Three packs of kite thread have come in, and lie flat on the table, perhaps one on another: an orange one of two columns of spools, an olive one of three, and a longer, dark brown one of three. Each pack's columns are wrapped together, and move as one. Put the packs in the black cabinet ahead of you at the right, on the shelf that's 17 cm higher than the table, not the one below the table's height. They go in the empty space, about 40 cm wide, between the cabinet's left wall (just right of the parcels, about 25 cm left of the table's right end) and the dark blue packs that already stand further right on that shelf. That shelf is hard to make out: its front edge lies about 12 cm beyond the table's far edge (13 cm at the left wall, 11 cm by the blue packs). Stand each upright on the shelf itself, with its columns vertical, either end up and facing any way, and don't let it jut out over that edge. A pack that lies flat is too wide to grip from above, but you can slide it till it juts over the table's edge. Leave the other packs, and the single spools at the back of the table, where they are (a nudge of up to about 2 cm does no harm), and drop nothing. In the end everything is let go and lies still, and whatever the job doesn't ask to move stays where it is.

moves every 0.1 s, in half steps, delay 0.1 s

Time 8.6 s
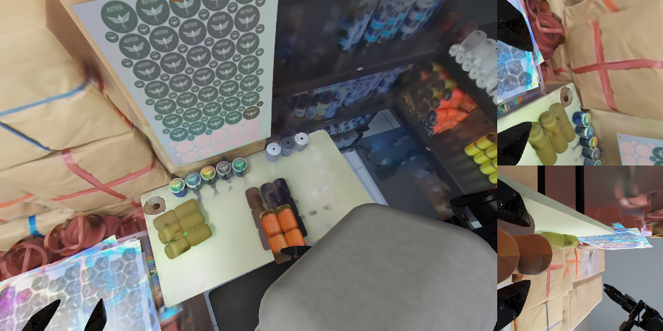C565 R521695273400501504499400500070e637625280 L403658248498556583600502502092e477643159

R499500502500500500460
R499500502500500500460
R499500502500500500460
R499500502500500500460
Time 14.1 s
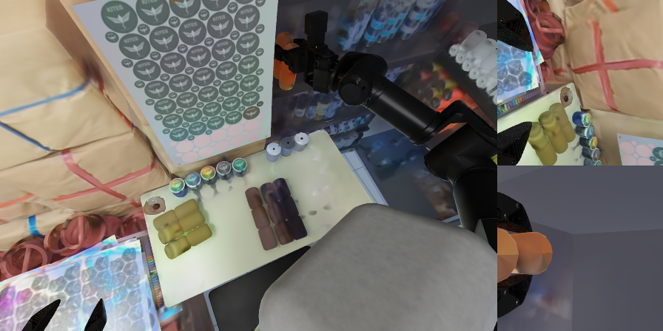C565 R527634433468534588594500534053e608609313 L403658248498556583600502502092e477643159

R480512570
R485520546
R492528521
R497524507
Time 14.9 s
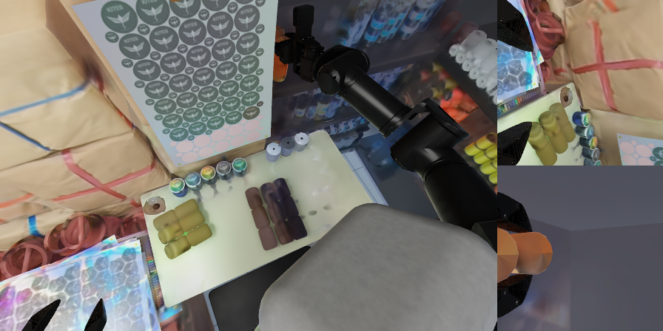C565 R524640447469534589594500533053e591608318 L403658248498556583600502502092e477643159

R497508496
R497508496
R497508496
R497508496
R497508496
R497506496
R499506497
R500506500
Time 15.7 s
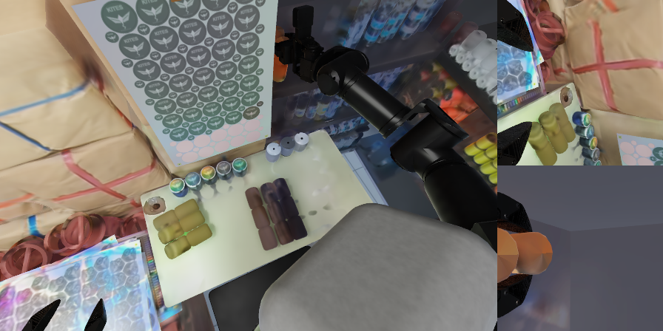C565 R523640447469534589594500533053e591609318 L403658248498556583600502502092e477643159

R500506500
R501504498
R501504498
R501504498
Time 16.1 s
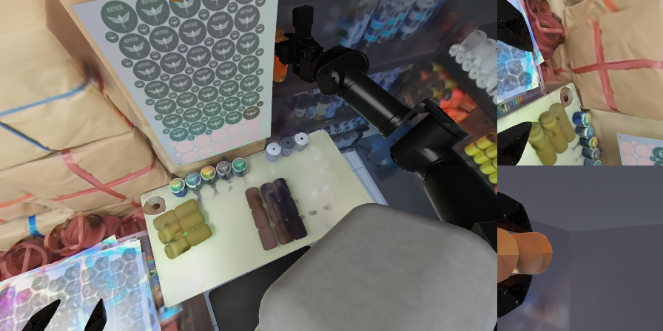C565 R523640447469534589594500533053e591609318 L403658248498556583600502502092e477643159

R500504500
R500504500
R500502500500500500520
R501498498500500500520
R501498498500500500518
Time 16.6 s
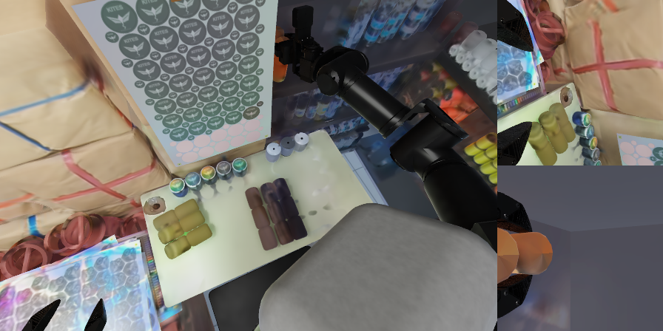C565 R523642446469535588594500533064e592609317 L403658248498556583600502502092e477643159

R501488503502502501509
R509480486
R513472468
R527458433
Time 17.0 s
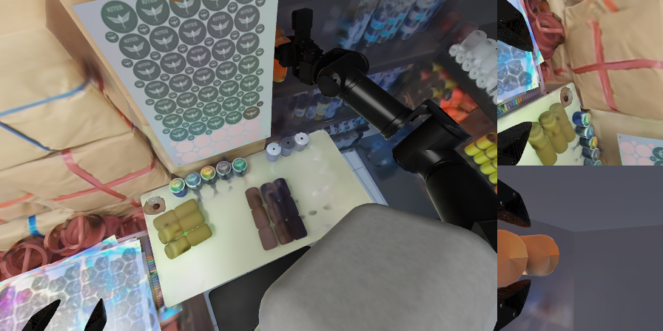C565 R524640442470536588595500533072e598610316 L403658248498556583600502502092e477643159

R537448405
R543446387504496502500
R544450384e605510446
R561470387501492498500e607500438
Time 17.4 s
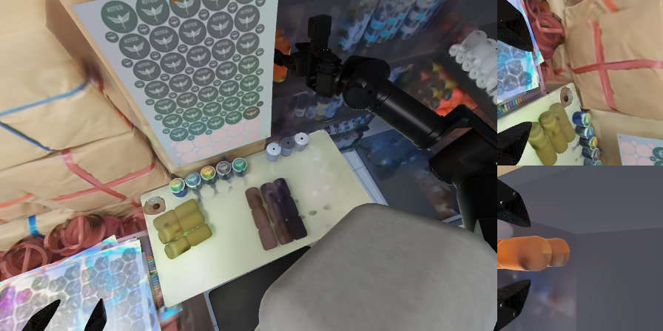C565 R531634424469535588594500533072e616610309 L403658248498556583600502502092e477643159

R570482391498488499500
R586500399495486496509
R586508399495484496509
R588516400494482495512
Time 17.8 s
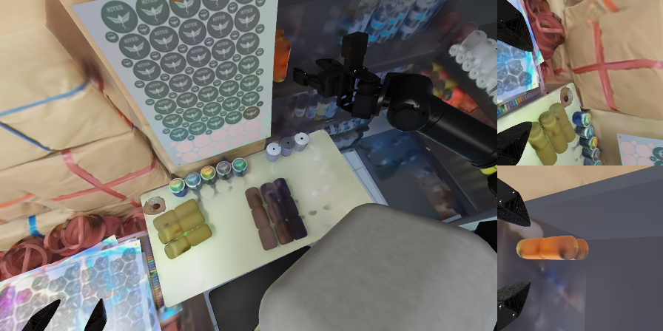C565 R546632402461539584591501542076e638602296 L403658248498556583600502502092e477643159

R583522400493478492508
R572530404493472486510
R563542406491466482507e491320467
R547546411489458481506e480372477
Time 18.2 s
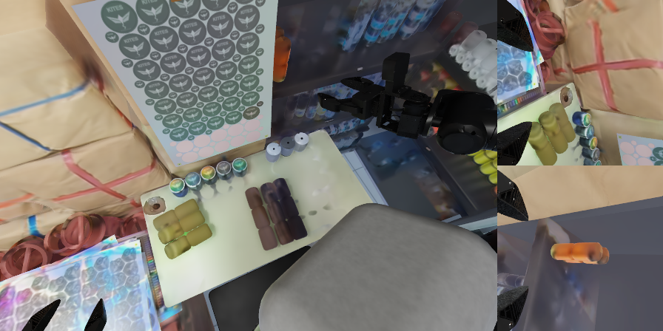C565 R560636382449544573582499558088e650569283 L403658248498556583600502502092e477643159

R537546418491452478500
R523546429492446476500
R510544436491440473500
R494544444491432472500
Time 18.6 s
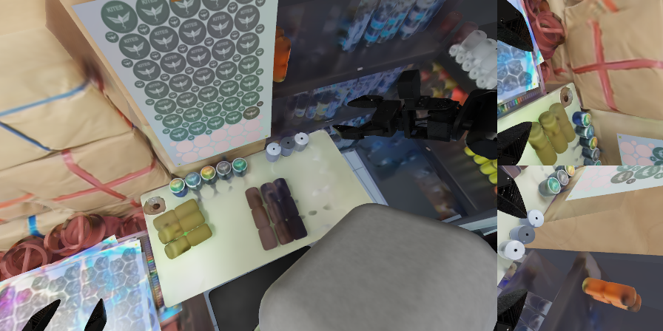C565 R566649362433562541548494587093e647554282 L403658248498556583600502502092e477643159

R483542452494428471500
R475542459498426472500
R469542463500426471500
R464542469506426474500e480570555
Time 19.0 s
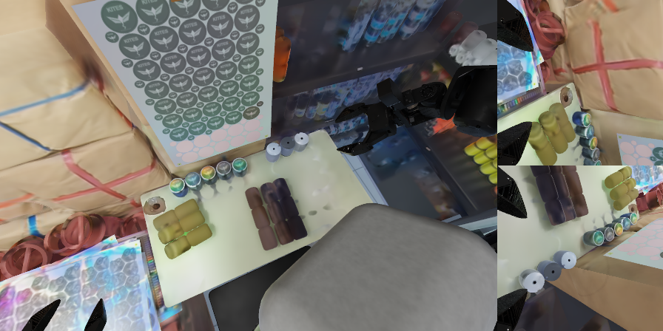C565 R564660351438578502495494600093e643559291 L403658248498556583600502502092e477643159

R460542472509424476500e444526575
R459548474512422475500
R457552475514420476500
R459554478517422477500
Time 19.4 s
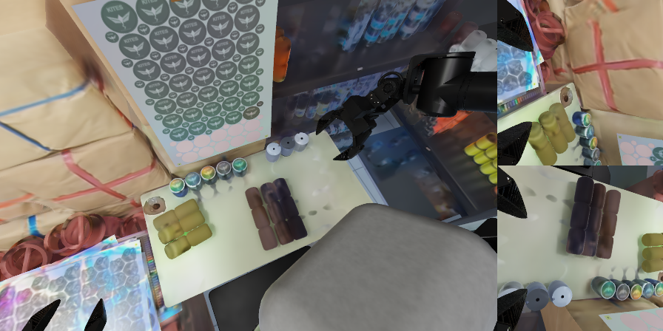C565 R557667347455587482449492586093e632563303 L403658248498556583600502502092e477643159

R459552485521422479500
R450548489522422482500
R445546489522424482500e402514544
R433546488520428485500e403520536
